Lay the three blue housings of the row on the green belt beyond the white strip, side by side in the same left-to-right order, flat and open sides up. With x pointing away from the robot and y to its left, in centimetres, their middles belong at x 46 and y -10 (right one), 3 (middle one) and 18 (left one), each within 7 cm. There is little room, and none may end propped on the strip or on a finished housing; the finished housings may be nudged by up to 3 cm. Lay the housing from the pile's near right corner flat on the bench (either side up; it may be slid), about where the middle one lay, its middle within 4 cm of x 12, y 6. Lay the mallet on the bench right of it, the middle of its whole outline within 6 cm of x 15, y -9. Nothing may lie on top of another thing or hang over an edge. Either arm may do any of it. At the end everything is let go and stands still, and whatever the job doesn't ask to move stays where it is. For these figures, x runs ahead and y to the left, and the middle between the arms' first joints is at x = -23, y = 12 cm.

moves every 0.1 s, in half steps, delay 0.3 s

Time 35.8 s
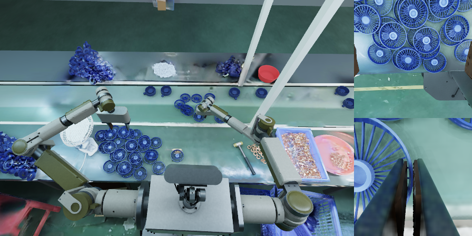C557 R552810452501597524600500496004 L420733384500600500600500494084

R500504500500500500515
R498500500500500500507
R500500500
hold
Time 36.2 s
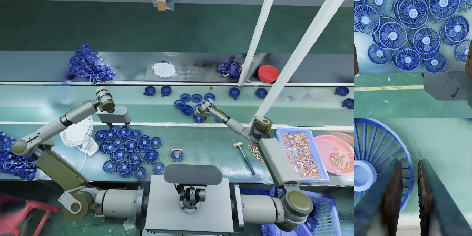C557 R552813452501597524600500496018 L420733384500600500600500494084

hold
R502478498
R504456494
R515448487502500500528
R525452477502500500528
R531454473500500500510
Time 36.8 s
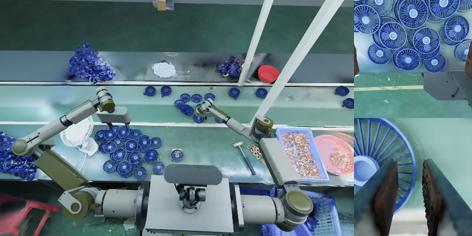C557 R551809451501597524600500497018 L420733384500600500600500494084

R529452473
R519472487
R508492498
hold
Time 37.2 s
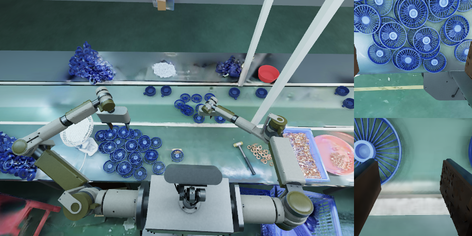C557 R556799445501597524600500497046 L420733384500600500600500494084

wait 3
R508500496
R527504485498498500500
R557510467494494498500
R584514450492490498500
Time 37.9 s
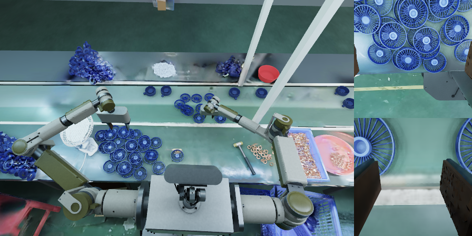C557 R558797444501597525600500497046 L420733384500600500600500494084

R601516431490488498500
R616516413488486497500
R621512395488484497500
R621506379488484499500
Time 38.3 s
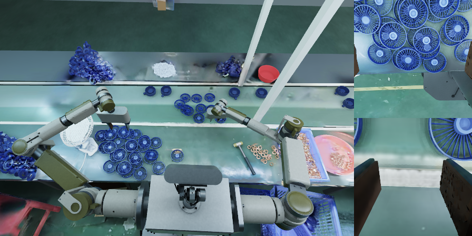C557 R573800434500598519600499504046 L420733384500600500600500494084

R614502367488484499500
R602498361488484499500
R588494362488486499500
R572490373490488500500
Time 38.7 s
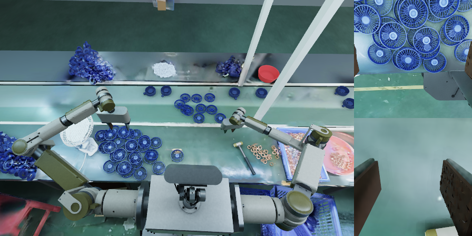C557 R596801409500599510598498517046 L420733384500600500600500494084

R555488391492490500500
R540490416492492498500
R522494451496494500500
R509498482
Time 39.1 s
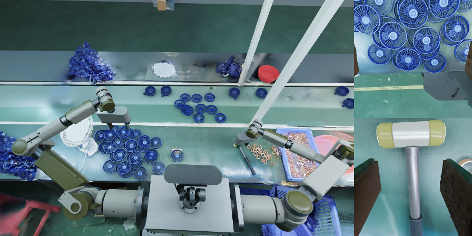C557 R611800383500600503596500527046 L420733384500600500600500494084

R504500496
hold
hold
hold
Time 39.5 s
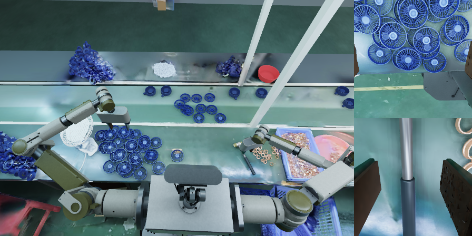C557 R614799377500600501595500530046 L420733384500600500600500494084

R498512498
R496524496
R496528494
R496528496498498500500
R498526496
R498526498
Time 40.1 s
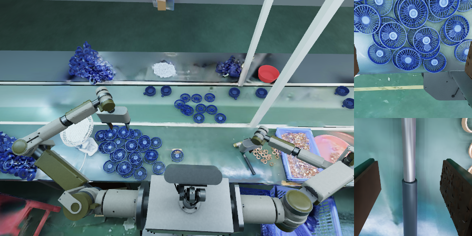C557 R613803376499600501595500530046 L420733384500600500600500494084

R500528498
R500530498
R500526498
R498512498500498500460
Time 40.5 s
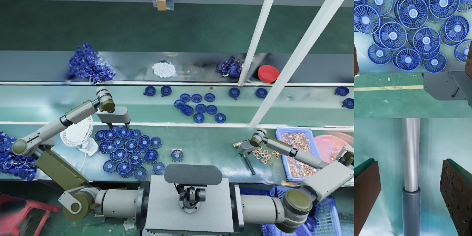C557 R613808376499600500595501531046 L420733384500600500600500494084

R498504500500500500460
R500500500500500500474
R500500500500500500487
R500500500500500500487
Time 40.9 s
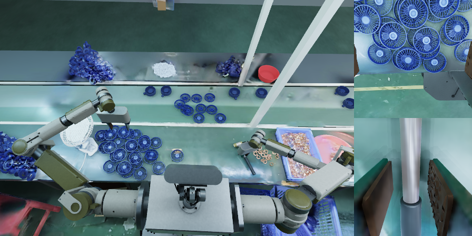C557 R613811375499600500595501531014 L420733384500600500600500494084

R500500500500500500487
R496478500
R494456500
R474442505
R458438506
R470462505
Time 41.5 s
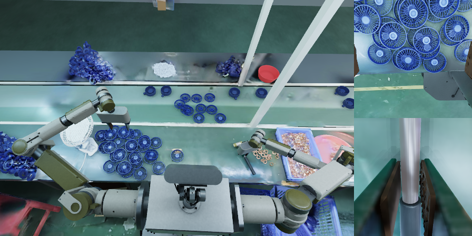C557 R612807375499600499595501531014 L420733384500600500600500494084

R490488504
hold
hold
R484504505
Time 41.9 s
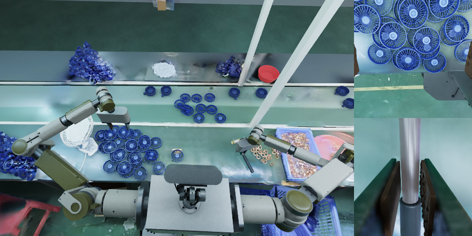C557 R606800375499600500595501531014 L420733384500600500600500494084

R437512513
R379520517
R335522515
R320520506
R340514495
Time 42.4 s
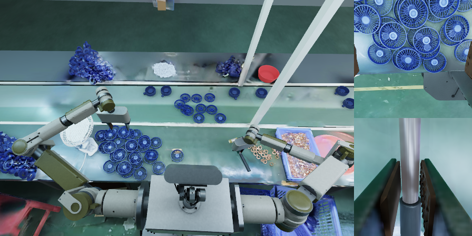C557 R595802379500600500596500530014 L420733384500600500600500494084

R391506491
R454502494
R490500498
hold
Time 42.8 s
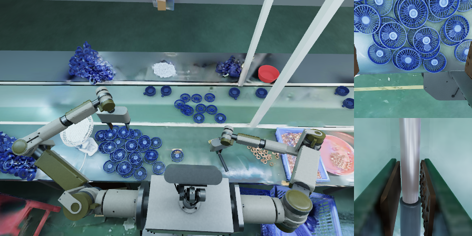C557 R564805378499600500595501531014 L420733384500600500600500494084

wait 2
R500512500
R500524500
R500530498
R500530498
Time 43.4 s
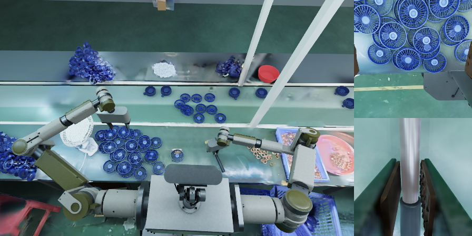C557 R563805378499600500595501531014 L420733384500600500600500494084

R500518498500500500519
R500506498500500500519
R500500500500500500510
hold
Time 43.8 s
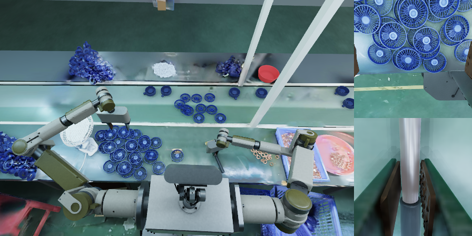C557 R563811378499600500595501530022 L420733384500600500600500494084

hold
hold
R502478500500500500508
R506456500500500500508
R530436505502500500540
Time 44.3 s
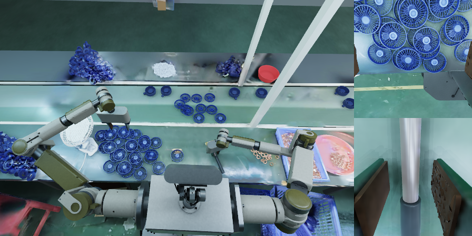C557 R563811378499600500595501531032 L420733384500600500600500494084

R554426508502500500540
R567422511500500498524
R567422511500500500505
R565422511
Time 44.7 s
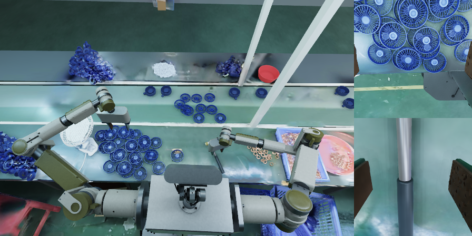C557 R569799378499600500595501531079 L420733384500600500600500494084

R567422511
R565422511
R564420509
R538452506
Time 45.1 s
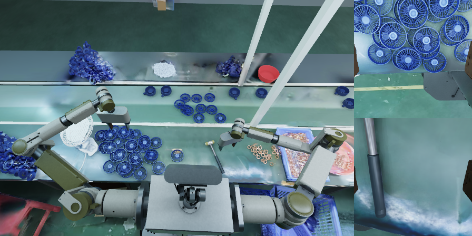C557 R582783380499600500595501532084 L420733384500600500600500494084

R512486505
hold
hold
L502504502
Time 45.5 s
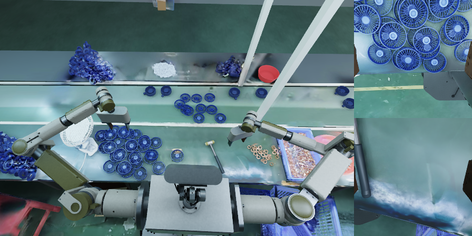C557 R591773381500600500595500531084 L420733384500600500600500494084

L507520512502498506500
L511544522503496512500
L521566527505498516500
L531584533507498518500
L545598532509500518500
L563608525513502515500
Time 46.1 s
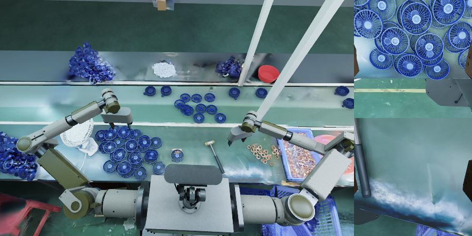C557 R591773381500600500595500531084 L422740389493600503600507497084

L581616516515504513500
L598620506514506507500
L616618491514508501500
L627610476516508495500
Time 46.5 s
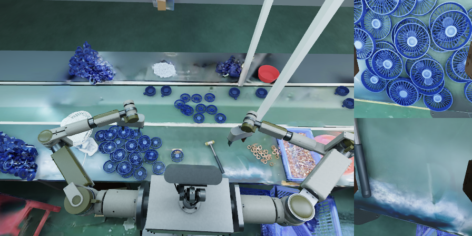C557 R591773381500600500595500531084 L434762395481597513598519499084

L636600460516508489500
L638584448513506485500
L634568442511506481500
L621550441507504482500
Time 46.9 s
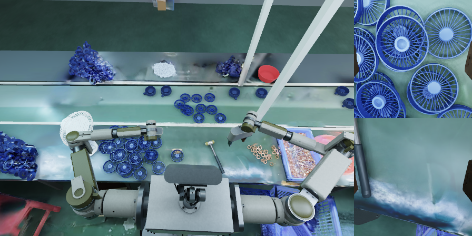C557 R591773381500600500595500531084 L460785393484595526599517497084

L600534446505502484500
L576522457503502486500
L545512472502502490500
L518504489
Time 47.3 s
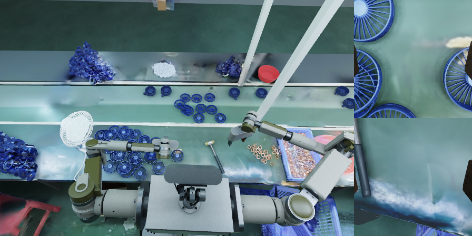C557 R591773381500600500595500531084 L484795382497594534600505495084

L504502498
hold
hold
hold
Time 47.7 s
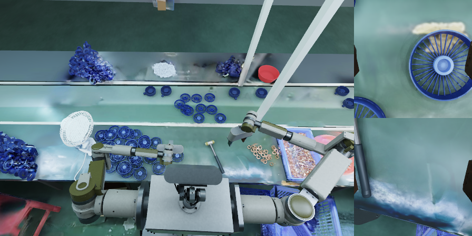C557 R591773381500600500595500531084 L490797378502594534600500495084

L498510496500500500460
L498522494500500500460
L498528492500500500461
L498530492500500500477
L498530492500500502491
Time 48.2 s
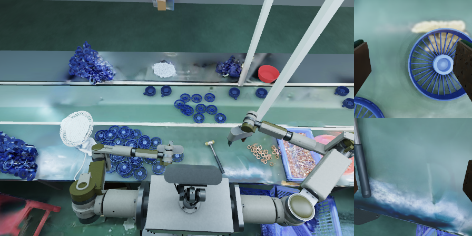C557 R591773381500600500595500531084 L490799377502594534600500495049

L498528492
L498522494
L498522496
L500528498
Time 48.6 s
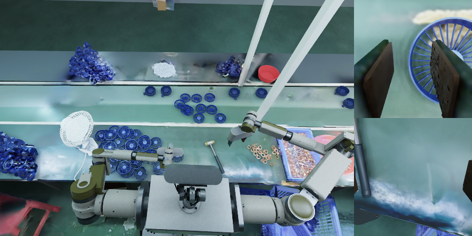C557 R591773381500600500595500531084 L489805376501594535600501495028

L500530500
L500518498498500500473
L500504498500500500473
L500500500500500500492
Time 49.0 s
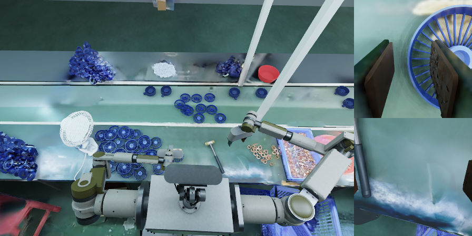C557 R591773381500600500595500531084 L490810376501594535600500495027

hold
hold
hold
L498478504
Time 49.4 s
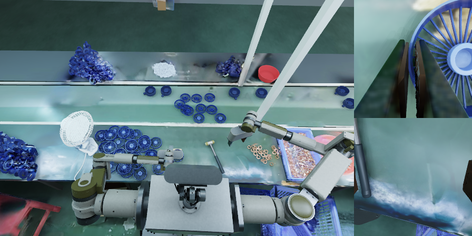C557 R591773381500600500595500531084 L490811375501594534600500495004

L498456506
L501448524
L502452536
L500452542
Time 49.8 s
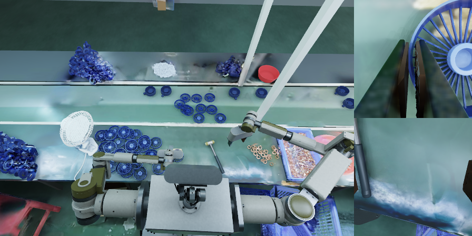C557 R591773381500600500595500531084 L489807376501594534600501495004

L500452542
L499470526
L498490510
hold
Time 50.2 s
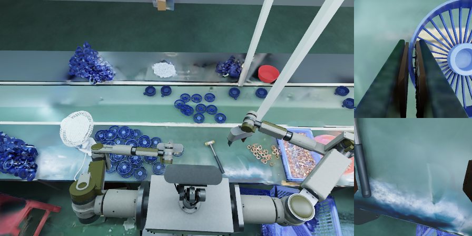C557 R591773381500600500595500531084 L490797383501594534600500495004

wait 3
L502504506
L505510524
L508518550498500502496
L511522572496502504496
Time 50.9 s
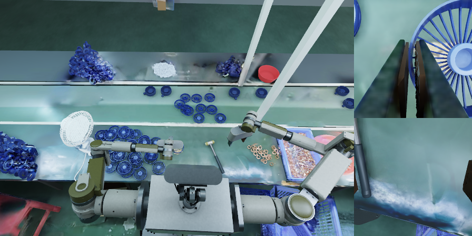C557 R591773381500600500595500531084 L489796385501594534600500495004

L514524589496502504496
L511524606
L507520618498500502496
L504514624
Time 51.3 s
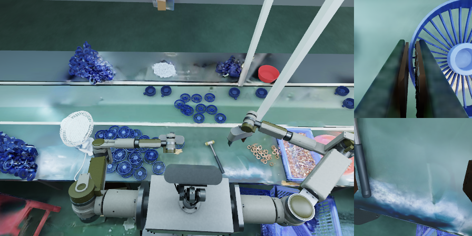C557 R591773381500600500595500531084 L492801399500595532600502494004

L500508626
L493500622502498498496
L489494615502496496496
L487490603504496496496
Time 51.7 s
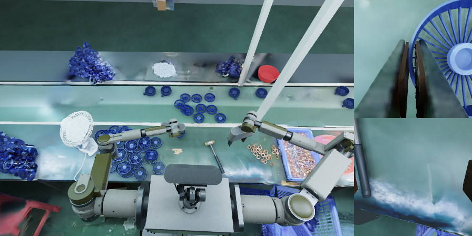C557 R591773381500600500595500531084 L492805425499595531600503493004

L486486585506498498496
L489488563
L494492536502498498496
L497496514
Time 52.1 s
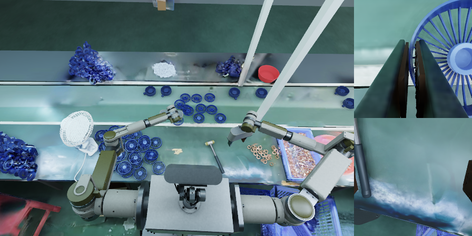C557 R591773381500600500595500531084 L490803446501594533600501495004

hold
hold
hold
hold
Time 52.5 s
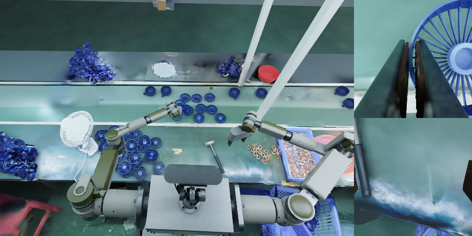C557 R591773381500600500595500531084 L489802451502594534600500495004

L500510508
L501518514
L501522516
L503522518
L503522518
L502512508
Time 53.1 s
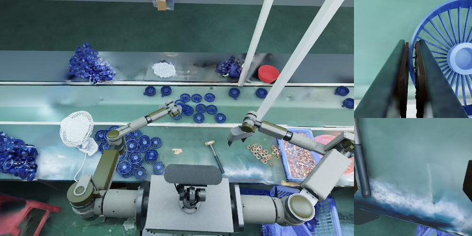C557 R591773381500600500595500531084 L489804454502594535600500496004

L502516500
L500524500
L500530498
L500524500
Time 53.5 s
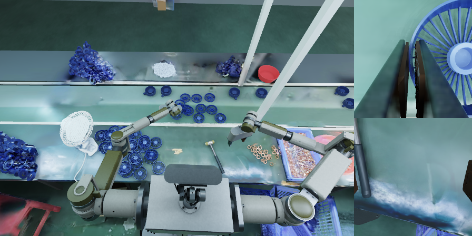C557 R591773381500600500595500531084 L489808456502594535600500496004

L500512500500500500514
L502502498500500500514
L500500500500500500507
hold
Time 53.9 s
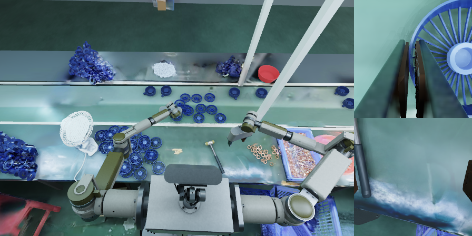C557 R591773381500600500595500531084 L489812456502594534600500496010

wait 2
L500478496
L500456494
L497444476500500500534
L492440460500500500534
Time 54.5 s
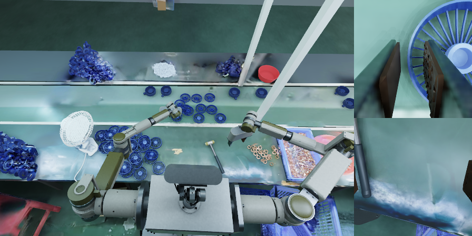C557 R591773381500600500595500531084 L489812455502594534600500495017

L490440454500500500515
L488440454
L490440452
L490440452
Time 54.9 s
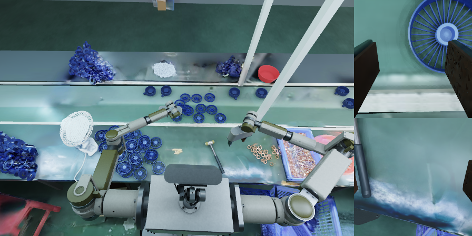C557 R591773381500600500595500531084 L488800448501594533600500495051

L495466474
L498490496
hold
hold
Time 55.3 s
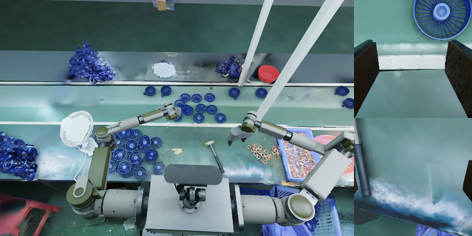C557 R591773381500600500595500531084 L487788439501594534600500495051

hold
L501506486498506502500
L506518448490518508500
L507530398481534517500
L508536354473550521500
L502536322469562523500
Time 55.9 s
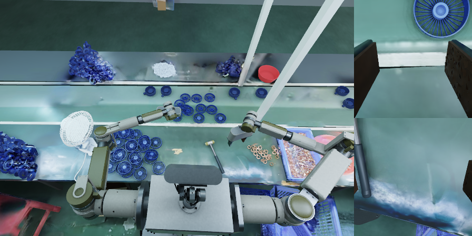C557 R591773381500600500595500531084 L487790435501595531599503490051

L487530304465572526500
L475520301463576526500
L464506311465576522500
L456496332467572519500
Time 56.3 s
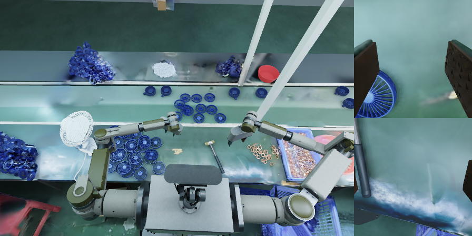C557 R591773381500600500595500531084 L487797399492599511583513445051

L452490364473562515500
L462488400478548511500
L475492441486528507500
L491498478496510502500
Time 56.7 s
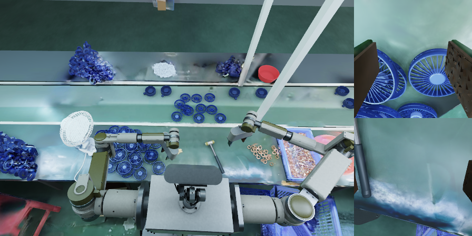C557 R591773381500600500595500531084 L478797364478597495542505409051

hold
hold
hold
hold
